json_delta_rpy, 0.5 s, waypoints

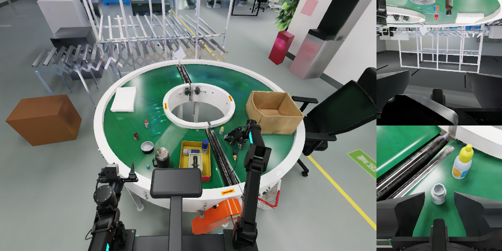R 584 -306 28, 41 58 -70, 82 -57 1, 44. L 266 268 199, 100 1 -6, -1 100 -1, 82. Camera -124 -8 870, 69 -3 -72, -1 -100 3

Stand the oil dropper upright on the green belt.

{"right": {"position": {"x": -43.5, "y": -27.2, "z": 33.9}, "rotation": {"roll": -2.4, "pitch": 7.0, "yaw": -10.4}, "grip": 0.61}, "left": {"position": {"x": 0.0, "y": 0.1, "z": -0.1}, "grip": 1.00}}
